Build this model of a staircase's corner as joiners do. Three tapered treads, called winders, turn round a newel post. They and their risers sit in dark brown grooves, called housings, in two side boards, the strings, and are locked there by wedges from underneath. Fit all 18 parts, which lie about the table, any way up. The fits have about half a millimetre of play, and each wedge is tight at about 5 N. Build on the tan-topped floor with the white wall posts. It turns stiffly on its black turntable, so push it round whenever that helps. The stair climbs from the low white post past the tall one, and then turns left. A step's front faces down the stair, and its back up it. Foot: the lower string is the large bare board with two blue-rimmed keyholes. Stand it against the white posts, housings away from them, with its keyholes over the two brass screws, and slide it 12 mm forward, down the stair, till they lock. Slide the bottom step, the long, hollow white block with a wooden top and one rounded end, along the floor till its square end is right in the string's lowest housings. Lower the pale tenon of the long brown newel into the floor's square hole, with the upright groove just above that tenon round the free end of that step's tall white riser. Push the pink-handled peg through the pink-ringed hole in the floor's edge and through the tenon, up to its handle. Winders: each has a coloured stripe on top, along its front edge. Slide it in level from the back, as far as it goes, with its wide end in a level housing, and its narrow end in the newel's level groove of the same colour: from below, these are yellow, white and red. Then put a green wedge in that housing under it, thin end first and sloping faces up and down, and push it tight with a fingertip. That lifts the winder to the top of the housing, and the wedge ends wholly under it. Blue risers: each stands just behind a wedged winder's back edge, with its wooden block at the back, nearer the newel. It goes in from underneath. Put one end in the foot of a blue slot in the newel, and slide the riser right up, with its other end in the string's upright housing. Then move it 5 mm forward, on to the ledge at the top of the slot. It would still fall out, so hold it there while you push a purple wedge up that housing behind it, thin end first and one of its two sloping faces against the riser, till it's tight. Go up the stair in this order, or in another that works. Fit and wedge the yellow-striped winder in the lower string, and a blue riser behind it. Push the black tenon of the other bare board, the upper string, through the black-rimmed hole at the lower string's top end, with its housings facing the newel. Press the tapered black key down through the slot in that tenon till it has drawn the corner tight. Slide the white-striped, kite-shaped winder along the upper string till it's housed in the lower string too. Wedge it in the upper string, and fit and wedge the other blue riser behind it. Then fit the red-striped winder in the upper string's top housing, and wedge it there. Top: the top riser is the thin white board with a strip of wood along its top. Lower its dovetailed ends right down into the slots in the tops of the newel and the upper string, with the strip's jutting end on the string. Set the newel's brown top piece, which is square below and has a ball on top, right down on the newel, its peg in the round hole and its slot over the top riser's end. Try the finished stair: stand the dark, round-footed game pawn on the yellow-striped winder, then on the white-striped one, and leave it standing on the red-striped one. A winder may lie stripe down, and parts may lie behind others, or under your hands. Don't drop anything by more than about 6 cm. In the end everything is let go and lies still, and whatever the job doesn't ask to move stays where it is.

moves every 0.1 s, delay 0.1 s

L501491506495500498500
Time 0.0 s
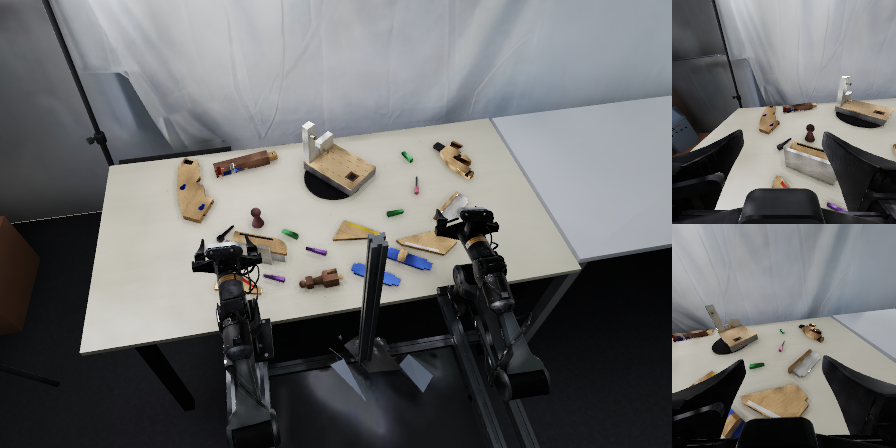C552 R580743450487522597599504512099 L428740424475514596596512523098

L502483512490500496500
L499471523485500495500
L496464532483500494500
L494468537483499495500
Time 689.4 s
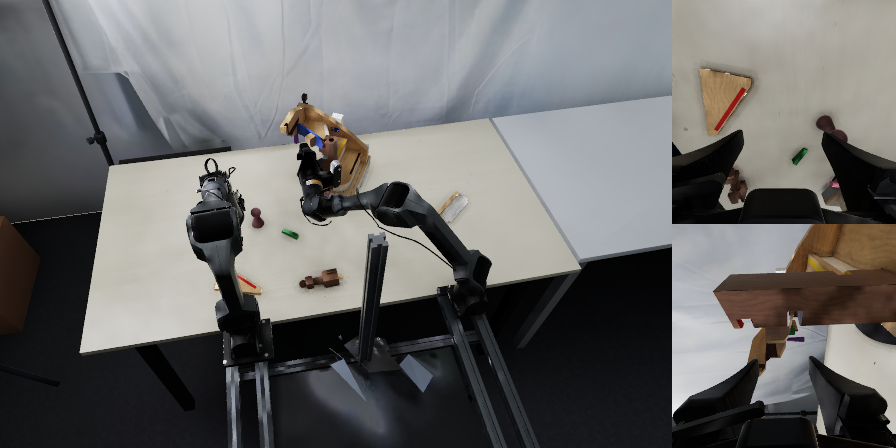C552 R476743507482503598501600498063 L430768447506599510495490599097

L480509468496508516500
L480509468496508517500
L481509470497508516500
L482510475497506514500
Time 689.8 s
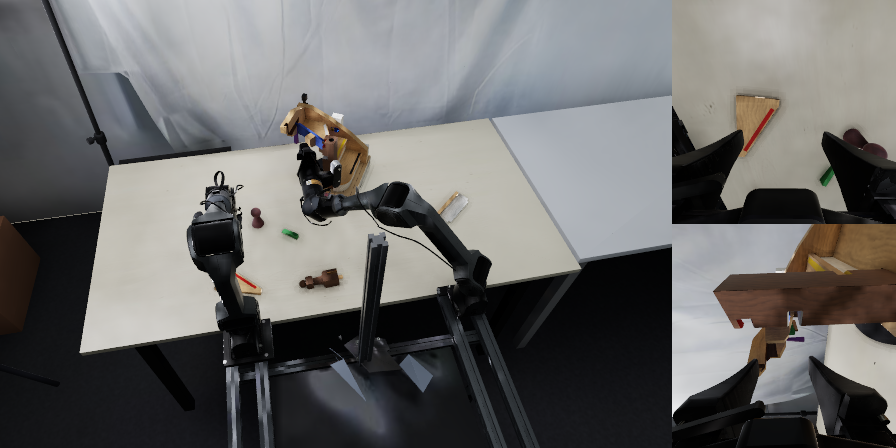C552 R476743507482503598501600498063 L424771433489599504506497600097

L484510481498505511500
L486509486499505510500
L488507489500504508500
L491505493500503507500
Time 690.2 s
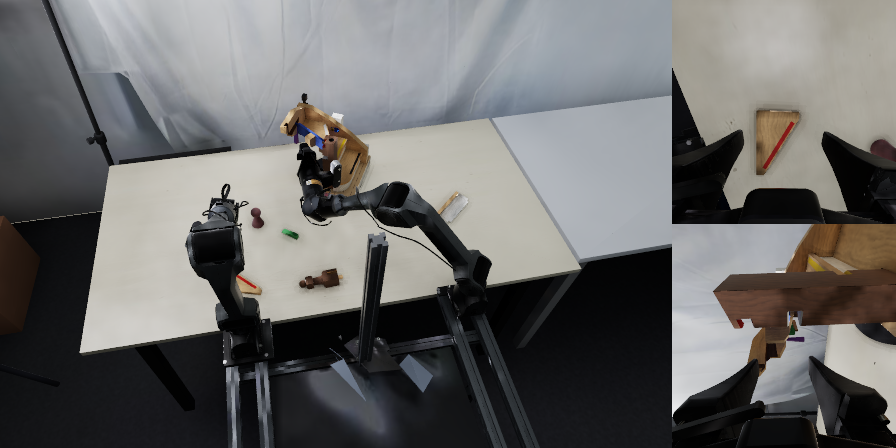C552 R476743507482503598501600498063 L420774426479598502511500599097

L493506498500502505500
L494507501500502503500
L494509502501502502500
L494511501
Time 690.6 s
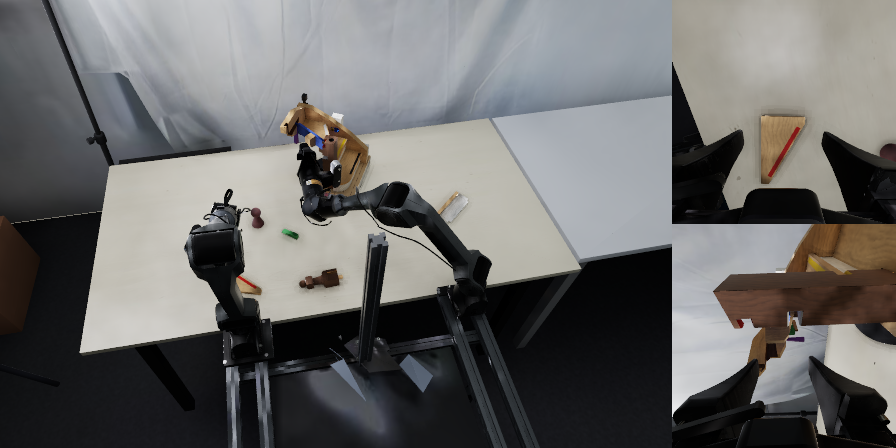C552 R476743507482503598501600498063 L419776425477597503512500599097

L494511500
L494509501
L495507501
L496505501
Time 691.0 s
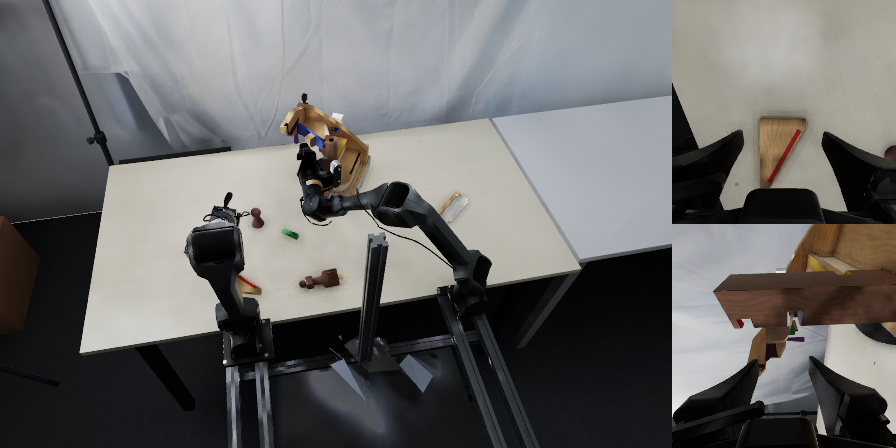C552 R476743507482503598501600498063 L419778425477597503513499599097

L496504501
L496503501
L496503501
L497503501
L497503501
L496503501
L496503501
L497503501
L497503501
L497503501
L496503500
L496503501
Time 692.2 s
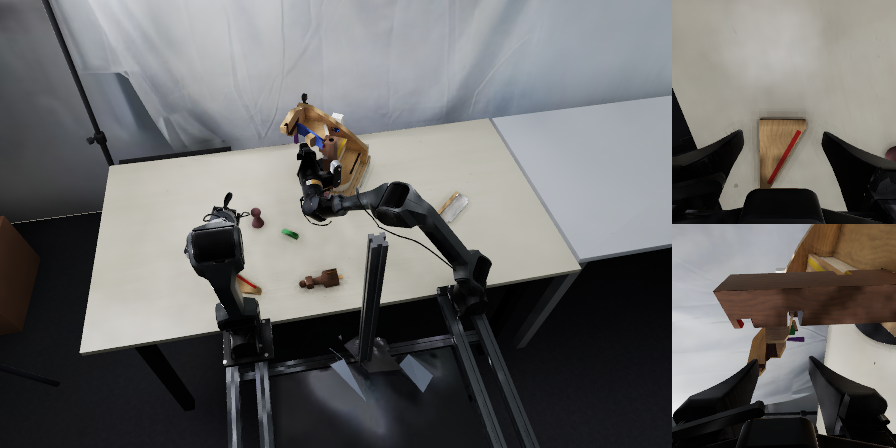C552 R476743507482503598501600498063 L419778425477597503513500599097

L497502501
L498502500
L498502500
L498502501
L498502501
L498502501
L498502501
L498502500
L498501500
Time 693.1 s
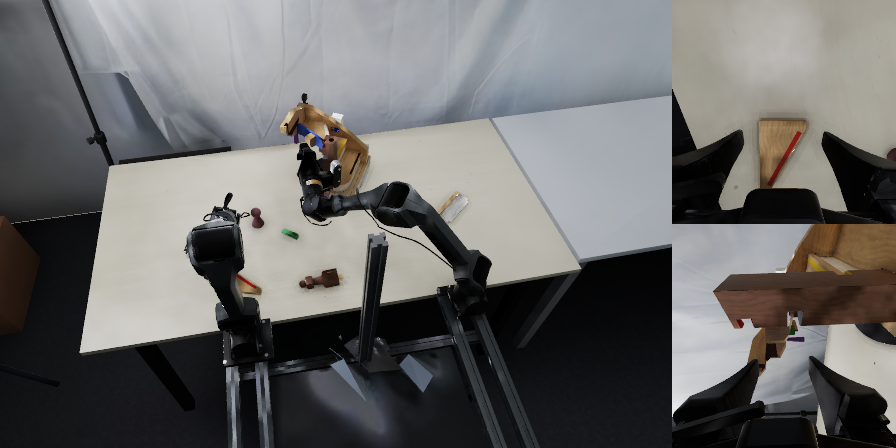C552 R476743507482503598501600498063 L418778425476597503513500599097

L498501500
hold
L496508501499500502500
L494514501
L495512501
